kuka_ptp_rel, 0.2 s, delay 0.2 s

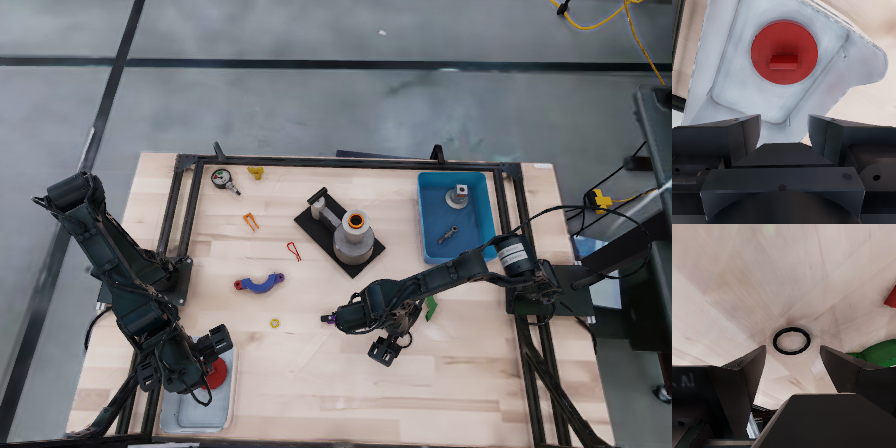R joints 15 125 88 -68 -14 42, -121 -139 24, -16 -31 -94, 87 -49 1, 60. L joints -52 73 47 -46 3 6, -220 308 109, -29 -15 -94, 49 -87 -1, 38. Camera -297 23 1031, 42 1 -91, 3 -100 1

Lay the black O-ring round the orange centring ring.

R: PTP_REL {A1 0.17, A2 0.21, A3 -0.51, A4 0.77, A5 -0.03, A6 0.16}
R: GRIP(60.1)
L: GRIP(37.9)
